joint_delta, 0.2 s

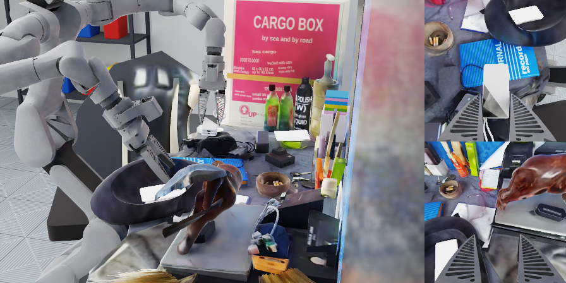R joints -82 -80 24 -116 110 -68 -26, 510 -356 198, 54 15 -82, 23 -97 -3, 85. L joints -26 56 99 -110 -39 59 -57, 494 153 164, 1 -24 -97, -98 -19 3, 56. Camera 976 -1603 836, -24 89 -38, 97 26 0

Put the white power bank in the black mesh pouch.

R502500500508491501503501 L503445485495482538518493
